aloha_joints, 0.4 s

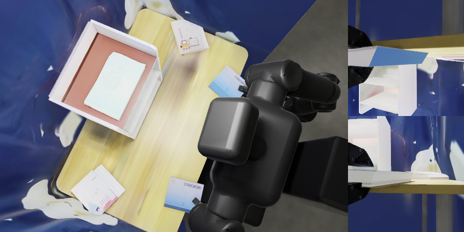R joints 54 -16 7 -64 -110 1 86, 13 -340 13, 100 -2 1, 1 0 -100, 26. L joints 53 19 -11 -68 89 1 -82, 17 227 14, 94 -34 0, 0 0 100, 28. Camera 169 116 1287, 7 -16 -98, -92 -39 0
[0.922, 0.326, -0.187, -1.188, 1.561, 0.013, -1.424, 0.26, 0.944, -0.272, 0.123, -1.120, -1.920, 0.018, 1.499, 0.24]

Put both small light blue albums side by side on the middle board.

[0.948, 0.332, -0.182, -1.226, 1.564, 0.010, -1.409, 0.17, 0.956, -0.273, 0.120, -1.137, -1.919, 0.009, 1.495, 0.07]
